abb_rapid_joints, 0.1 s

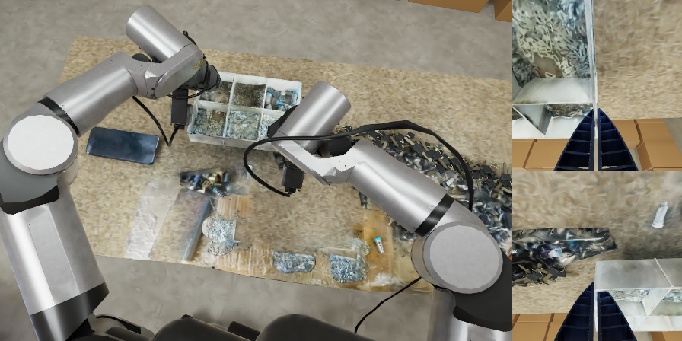R joints -111 -20 85 -62 92 -70 -31, 503 82 94, 33 7 -94, -18 98 1, 3. L joints -100 68 -97 -67 -79 -61 57, 562 343 95, 34 7 -94, -20 98 0, 3. Camera 129 62 845, 34 10 -94, 33 -94 2
T_ROB_R: MoveAbsJ [-111.1,-20.3,84.9,-61.6,92.1,-70.2,-31.4], vmax, fine, tool0;
T_ROB_R: g_MoveTo 2.8;
T_ROB_L: MoveAbsJ [-99.6,68.2,-97.2,-66.6,-79.5,-60.6,57.4], vmax, fine, tool0;
T_ROB_L: g_MoveTo 3.0;

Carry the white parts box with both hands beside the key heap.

T_ROB_R: MoveAbsJ [-110.9,-23.9,85.5,-68.3,93.0,-69.9,-28.1], vmax, fine, tool0;
T_ROB_R: g_MoveTo 0.0;
T_ROB_L: MoveAbsJ [-100.7,69.9,-98.0,-72.3,-81.4,-60.2,53.0], vmax, fine, tool0;
T_ROB_L: g_MoveTo 0.0;
